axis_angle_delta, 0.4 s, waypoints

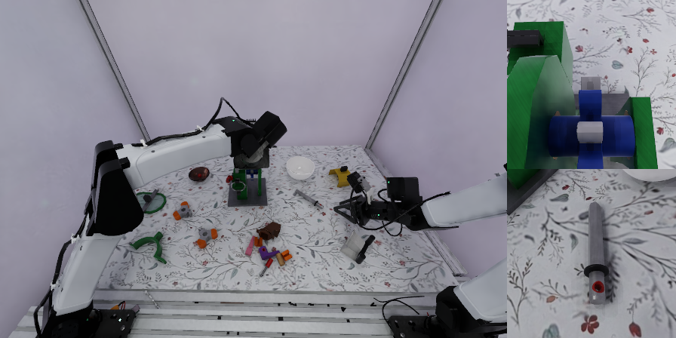R 329 -278 59, 51 68 -53, 66 -70 -27, 44. L 415 25 195, 69 3 -73, 4 -100 -1, 10. Camera -74 2 598, 74 3 -67, 2 -100 -2

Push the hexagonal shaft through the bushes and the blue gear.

right position: 0.0 0.0 0.0; rotation: 0.20 0.69 0.70 0.1; gripper: 4.5
left position: 0.0 -0.1 -1.3; rotation: -0.94 0.27 0.21 0.8; gripper: 0.0
